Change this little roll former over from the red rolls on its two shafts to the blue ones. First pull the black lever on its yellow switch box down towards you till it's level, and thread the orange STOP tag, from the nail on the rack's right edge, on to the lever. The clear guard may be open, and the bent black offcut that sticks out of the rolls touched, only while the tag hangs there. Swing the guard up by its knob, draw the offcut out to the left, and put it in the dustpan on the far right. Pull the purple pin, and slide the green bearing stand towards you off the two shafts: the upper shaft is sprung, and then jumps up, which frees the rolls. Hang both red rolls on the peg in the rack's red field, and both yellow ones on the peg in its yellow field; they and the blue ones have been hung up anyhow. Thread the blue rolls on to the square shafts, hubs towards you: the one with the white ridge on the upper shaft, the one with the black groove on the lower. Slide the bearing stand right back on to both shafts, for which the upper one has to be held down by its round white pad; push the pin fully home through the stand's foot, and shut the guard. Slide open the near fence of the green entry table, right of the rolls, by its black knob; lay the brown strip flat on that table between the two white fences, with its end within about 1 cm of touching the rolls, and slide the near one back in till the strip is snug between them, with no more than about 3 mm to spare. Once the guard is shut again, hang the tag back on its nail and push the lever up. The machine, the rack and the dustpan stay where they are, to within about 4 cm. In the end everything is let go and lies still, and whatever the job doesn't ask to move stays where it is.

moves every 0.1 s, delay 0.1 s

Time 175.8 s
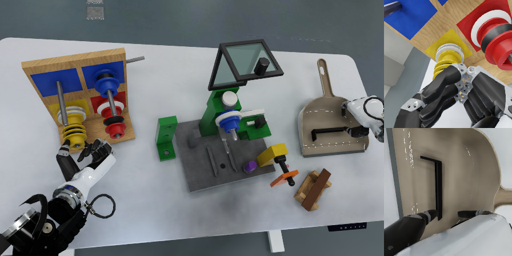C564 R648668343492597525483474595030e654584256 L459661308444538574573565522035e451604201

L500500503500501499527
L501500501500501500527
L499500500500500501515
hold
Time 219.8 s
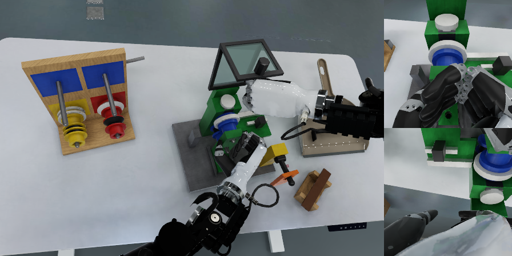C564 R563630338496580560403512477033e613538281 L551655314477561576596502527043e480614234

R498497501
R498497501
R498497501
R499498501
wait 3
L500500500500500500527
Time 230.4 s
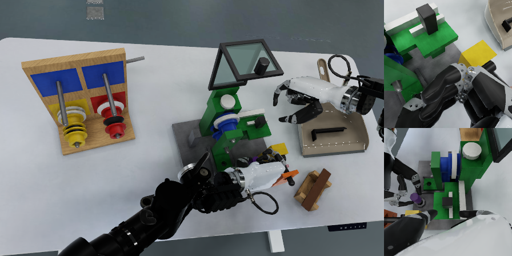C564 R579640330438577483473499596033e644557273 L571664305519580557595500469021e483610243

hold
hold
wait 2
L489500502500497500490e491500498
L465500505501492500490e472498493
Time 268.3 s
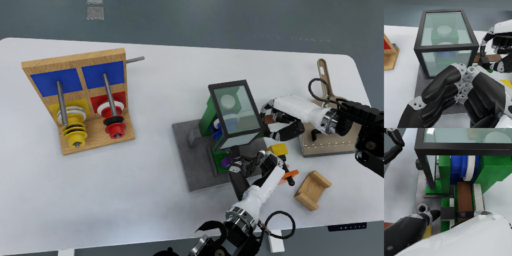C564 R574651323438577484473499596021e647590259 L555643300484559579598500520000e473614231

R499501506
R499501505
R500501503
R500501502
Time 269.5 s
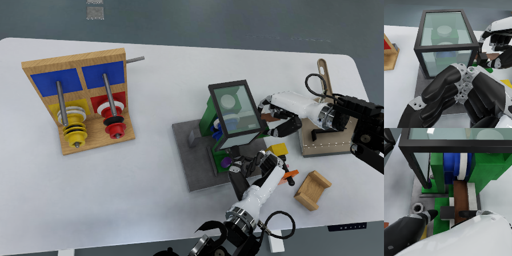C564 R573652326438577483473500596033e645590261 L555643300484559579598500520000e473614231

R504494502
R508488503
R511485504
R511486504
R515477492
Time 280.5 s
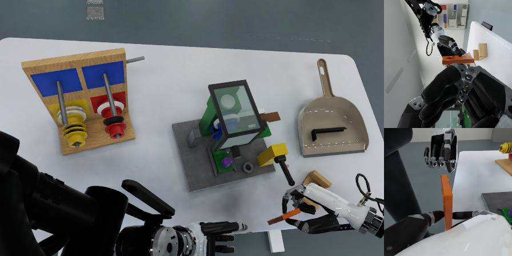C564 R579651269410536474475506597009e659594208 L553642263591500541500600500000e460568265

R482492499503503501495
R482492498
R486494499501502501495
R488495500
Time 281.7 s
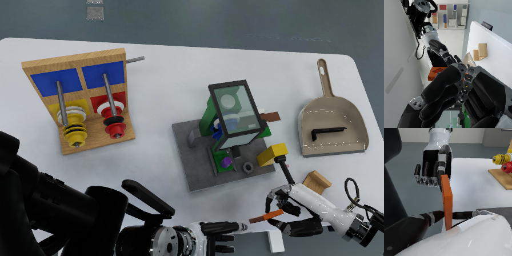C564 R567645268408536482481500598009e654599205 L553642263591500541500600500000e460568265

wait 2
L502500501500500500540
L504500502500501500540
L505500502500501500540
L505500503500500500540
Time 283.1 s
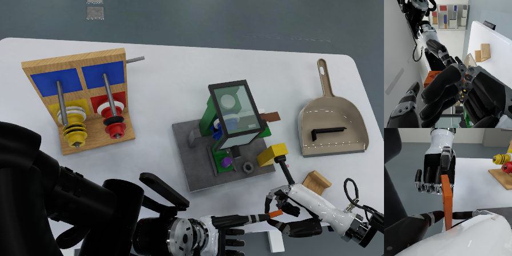C564 R567645268408535482481501598009e654599205 L559643266592500540500600501090e465570268

L509500504
L508500503
L505500502
L502500501500500500472
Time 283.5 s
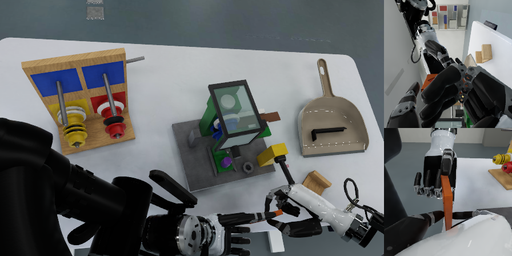C564 R567645268408535482481501598009e654599205 L562643267592500540500600501090e467570268

L501500500500500500472
L501500500500500500489
L501499500500500500491
L501499500500500500491
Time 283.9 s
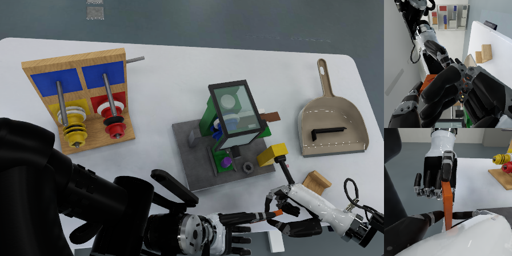C564 R567645268408536482481501598009e654599205 L562643267592500540500600501078e467570269

L500499500500500500491
R500500500500500500529
R500500500500500500529
R500500500500500500517
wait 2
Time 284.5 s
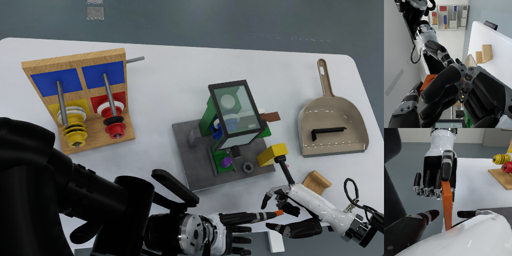C564 R567645268408536482481501598029e654599205 L562643267592500540500600501078e467570269

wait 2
R505498501
R509496502
R511496502
R506498501
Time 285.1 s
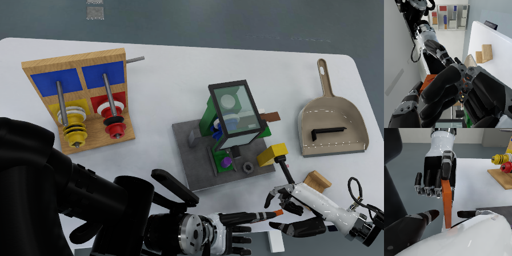C564 R569645269408535482481501598029e655598205 L562643267592500540500600501078e467570269

R506498501
R507497501
R508497501
R507497501
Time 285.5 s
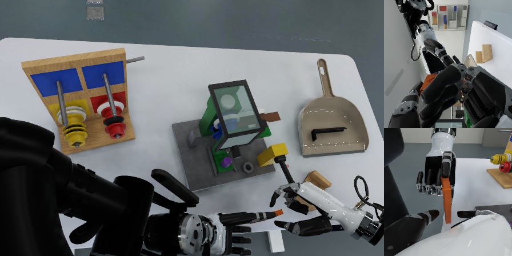C564 R571644269408535482481501598029e657596205 L562643267592500540500600501078e467570269

R506498501
R504497500
R504496500
R504496501
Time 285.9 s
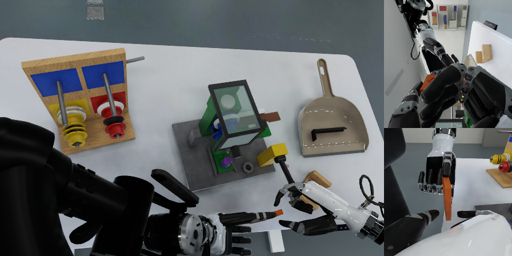C564 R573643269408535482481501598029e658594205 L562643267592500540500600501078e467570269

R504497501
R503497500
R502497500
R502497500
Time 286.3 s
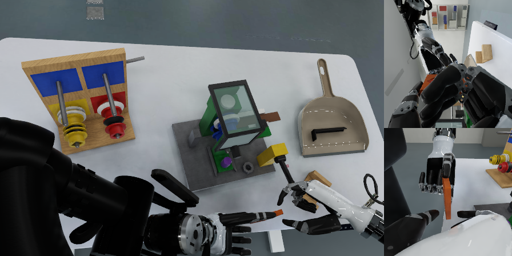C564 R575641270408535482481501598029e659593205 L562643267592500540500600501078e467570269

R502497500
R502497500
R502497500
R502497501
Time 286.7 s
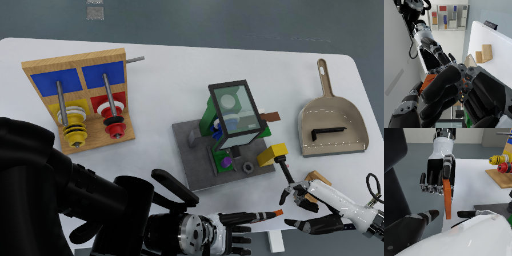C564 R575641270408535482481501598029e659592204 L562643267592500540500600501078e467570269

R502497500
R502497500
R502498500
R502497501
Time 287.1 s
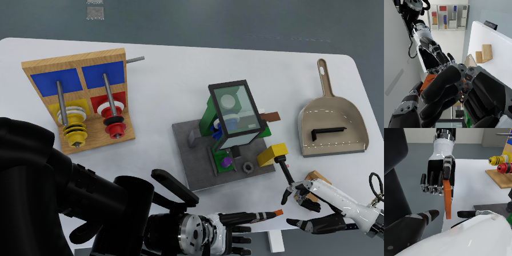C564 R576640270408535482481501598029e660591204 L562643267592500540500600501078e467570269

R502497501
R502498500
hold
hold
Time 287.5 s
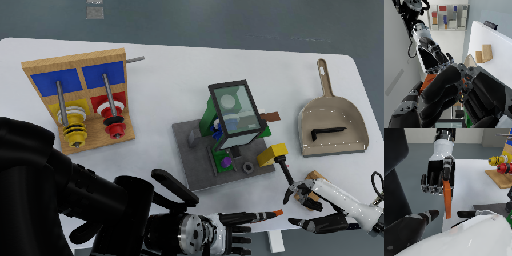C564 R577639270408535482481501598029e660591205 L562643267592500540500600501078e467570269

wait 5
L499499502499498499490e500499500
L494496509498493499490e499494501
L486493520497486498490e498488502
L477491530497480498490e497482502
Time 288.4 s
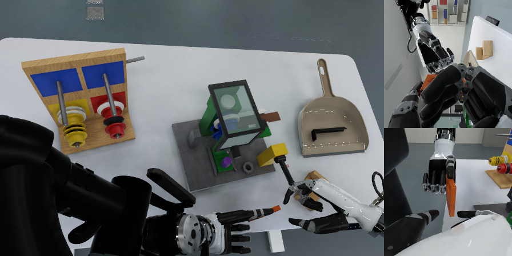C564 R577639270408536482481501598029e661591205 L560642269588500547501600498078e467568269

L467491537497475500490e496478502
L458491541498472502490e496476501
L451492541500471504490e497477500
L450493536501473505490e497479500
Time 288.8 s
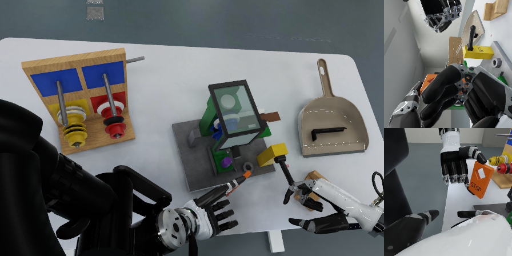C564 R577639270408536482481501598029e661591205 L544640284564505577501600493078e466560269

L457494526501479504490e498484499
L473496516501487503490e499489499
L490497507501495501490e500496500
L499498501
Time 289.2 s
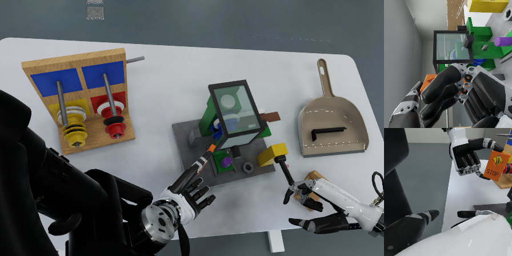C564 R577639270408536482481501598029e661591205 L529638294541507591497600494078e465555269

hold
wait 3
L498500505500499501490e501499500
L492501518501495502490e502497501
L484501536502489503490e504496502
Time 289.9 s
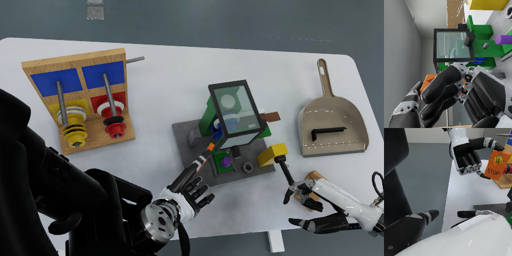C564 R577639270408536482481501598029e661591205 L528638295539507592497600494078e465554269

L478498549503484504490e507494503
L474493558504481503490e509492503
L472487563504478501490e510490503
L472480563504476499490e510489503
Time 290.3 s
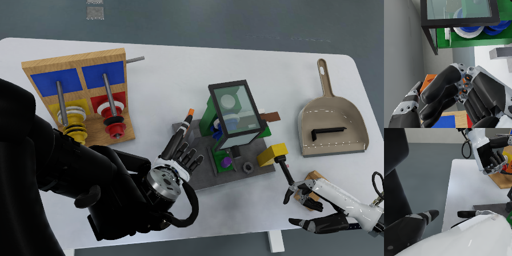C564 R577639270408536482481501598029e661591205 L517637316513506599494600495078e468551270

L475475559504476496490e511489503
L478472552504478494490e510489502
L482471544504480492490e509490501
L487474536503483492490e508491501
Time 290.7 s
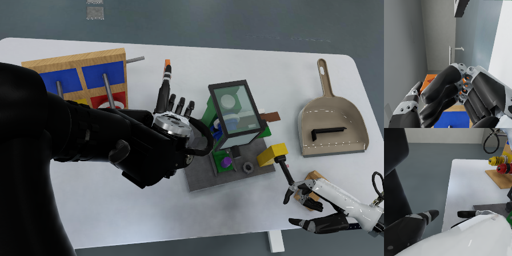C564 R577639270408536482481501598029e661591205 L506628338478502598502600498078e471547271

L492480526502488493490e507494501
L497487515502493495490e505496501
L498495506501497498490e504497501
L498501501e504497501
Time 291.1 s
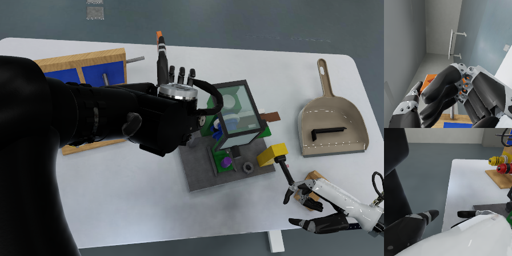C564 R577639270408536482481501598029e661591205 L504621347464502593511599502078e473545271

L499502500e505497501
L499502500e505496501
Le505496501
Le505496501
Le505496501
Le505496501
Le505496501
Le505495501
L497505499500499500490
L494510497499498500490
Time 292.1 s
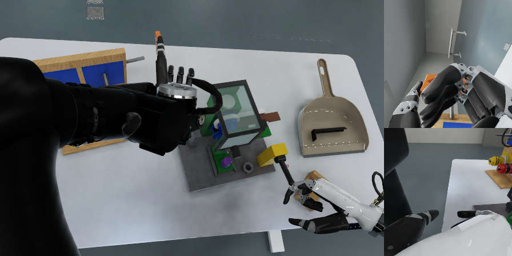C564 R577639270408536482481501598029e661591205 L503621347463502593511599502078e472546271

L495508497
L494508498500498501490e490516499
L492510498500497501490e489519498
L487514495499497501490
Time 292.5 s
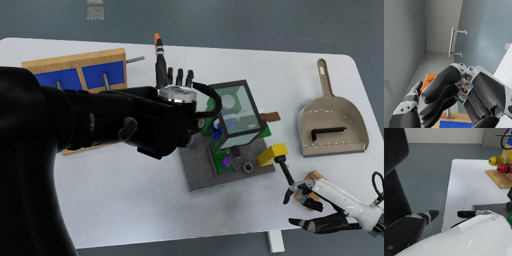C564 R577639270408536482481501598029e661591205 L502624347461502592511599502078e471550271

L492509497
L494508498
L490507496
L486503496
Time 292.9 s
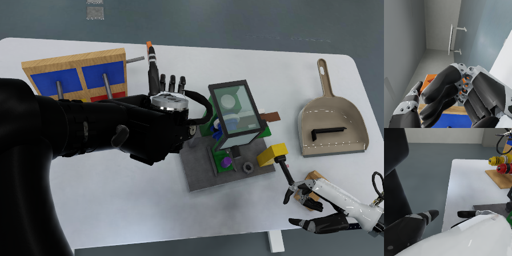C564 R577639270408536482481501598029e661591205 L499628345460502591510599502078e469553271

L489501496e487504495
L489501496e487504495
L485504494
L489502496
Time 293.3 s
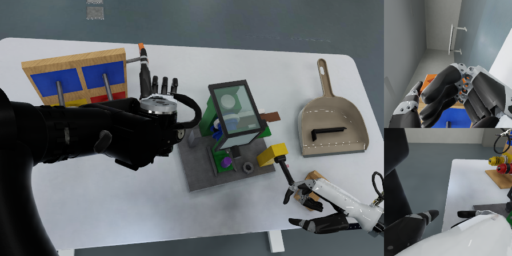C564 R577639270408536482481501598029e661591205 L494628344460502591510599502078e465554269

L495501498
L498503499
L498504499
L497504499
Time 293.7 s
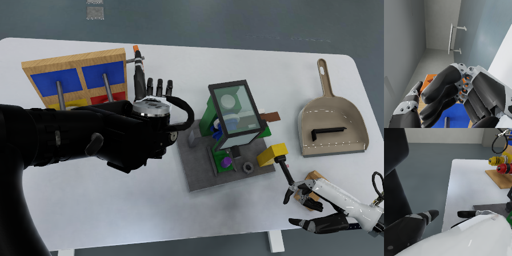C564 R577639270408536482481501598029e661591205 L492629343459502591510599502078e463554268

L498504500
L498504500
L499502500500500500521
L499501500500500500521
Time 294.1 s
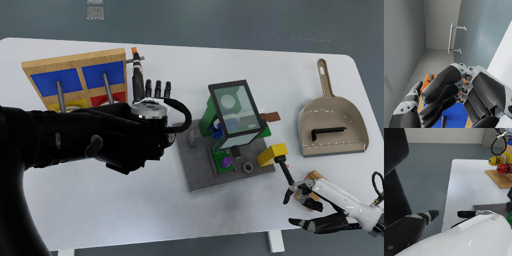C564 R577639270408536482481501598029e661591205 L491631343459502591510599502079e463555268

L499500500500500500512
hold
hold
hold
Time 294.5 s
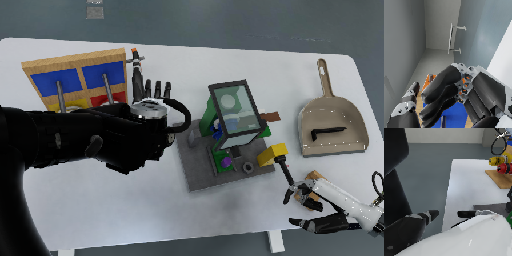C564 R577639270408536482481501598029e661591205 L491631343459502591510599502090e463555268

hold
L502500494
L505500490
L506499489
L504499492
L503498493
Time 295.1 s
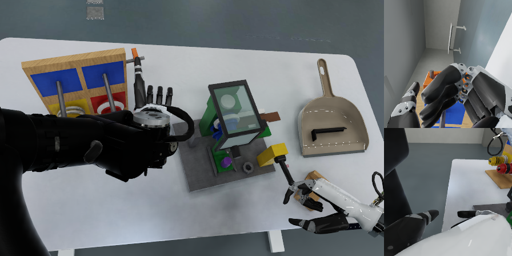C564 R577639270408536482481501598029e661591205 L493631339459503591510599502090e463555268

L503498493
L504498493
L504499494
L504499495
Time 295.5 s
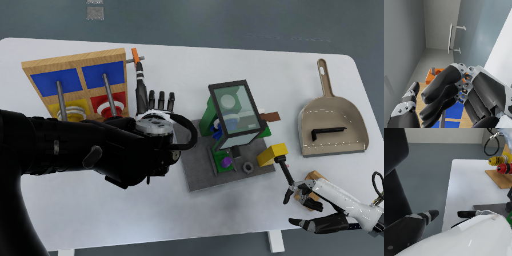C564 R577639270408536482481501598029e661591205 L494631337459503591510599502090e463555268

L503499496
L504494494
L505490492e504487501
L505487492e505484501
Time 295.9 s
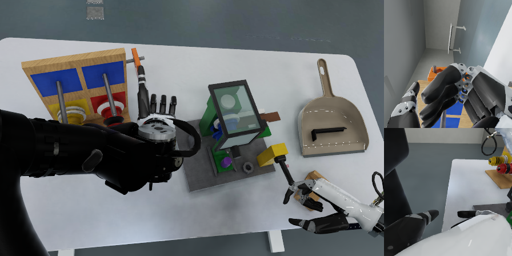C564 R577639270408536482481501598029e661591205 L495631333459503591510600501090e463554268

L507486495
L504492497
L500497500
hold
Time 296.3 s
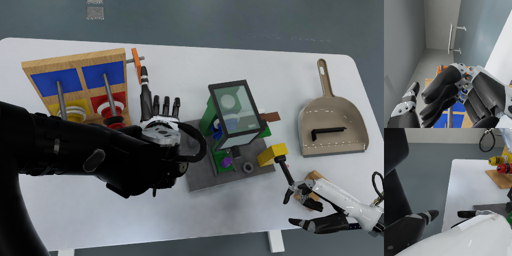C564 R577639270408536482481501598029e661591205 L496627331459503591510599502090e464550268

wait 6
R499501499499500500500e500500502
R496503496496498502500e501502505
R491506492493496503500e501503511
R489510489489495504500e501504516
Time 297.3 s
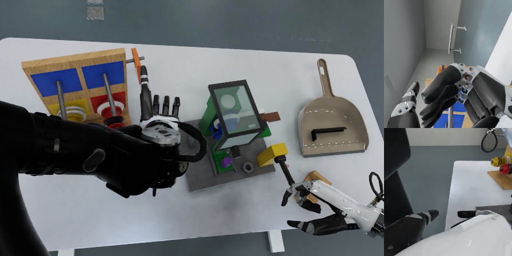C564 R575640269408533479479504598029e661591206 L496627332459502591510599502090e464550268

R487512486486494505500e502505521
R487513484484492505500e502504526
R489513482482491505500e501503529
R492514483481492504500e501501532
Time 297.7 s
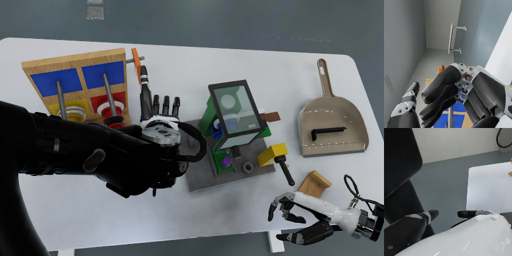C564 R570644261409518464468524592029e661593215 L496627332459502591510599502091e464550268

R497515484480492503500e501499535
R503514488480492501500e500496537
R509514494480494499500e499493538
R515513500481496497500e499490537
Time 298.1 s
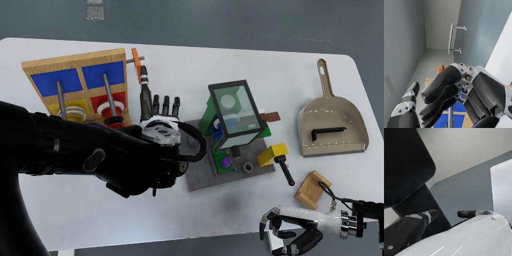C564 R569650253413500451458550576029e661592229 L496627332459502591510599502091e464550268

R521512508483498495500e498487536
R525510516485500494500e497484535
R529508524487502493500e497482533
R532505531489504493500e496480530
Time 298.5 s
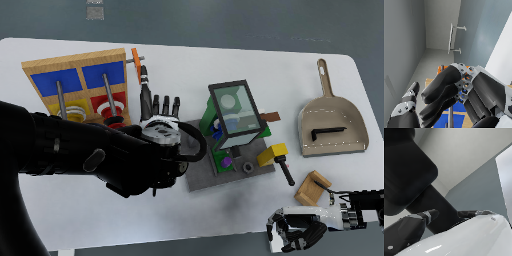C564 R577654256413491451460571558029e661586243 L496627332459502591510599502091e464550268

R533502537492506493500e496479526
R533499540495508492500e497478523
R532495541497508493500e497478519
R530492540499508494500e497480516
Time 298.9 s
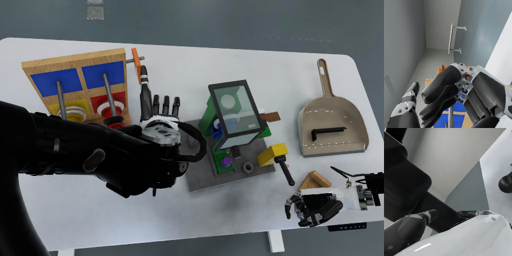C564 R590654270408494461473581552030e659578253 L496627332459502591510599502091e464550268

R526491537500508495500e497483512
R522491530501506496500e498486509
R516492523501504497500e498489506
R509495514501503498500e499494504
